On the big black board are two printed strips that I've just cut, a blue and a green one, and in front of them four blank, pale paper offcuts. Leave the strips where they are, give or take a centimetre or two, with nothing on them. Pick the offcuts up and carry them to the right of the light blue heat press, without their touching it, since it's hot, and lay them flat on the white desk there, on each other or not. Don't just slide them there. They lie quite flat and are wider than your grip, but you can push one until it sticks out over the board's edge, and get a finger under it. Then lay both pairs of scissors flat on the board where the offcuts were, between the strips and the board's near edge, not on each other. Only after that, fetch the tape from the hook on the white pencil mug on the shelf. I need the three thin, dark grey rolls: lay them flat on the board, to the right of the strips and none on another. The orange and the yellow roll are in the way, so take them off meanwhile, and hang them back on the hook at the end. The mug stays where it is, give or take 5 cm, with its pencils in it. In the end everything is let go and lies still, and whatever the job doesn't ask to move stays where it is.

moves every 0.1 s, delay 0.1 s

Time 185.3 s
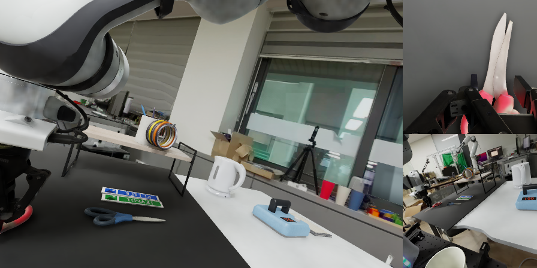C500 R435560317502600498408501460049e531427315

R495510502502502502500
R495510502502502502500
R495510502502502502500
R495510502502503502500
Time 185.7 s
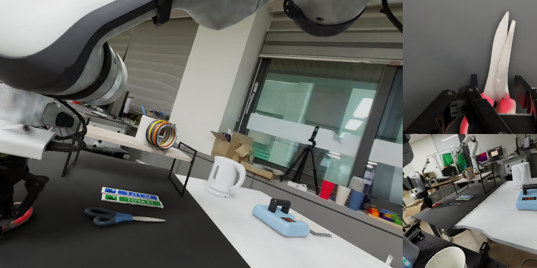C500 R435563317502600498408501460049e531429316

R495507502502503502500
R495505502502502502500
R495503502502502502500
R496502502503502502500
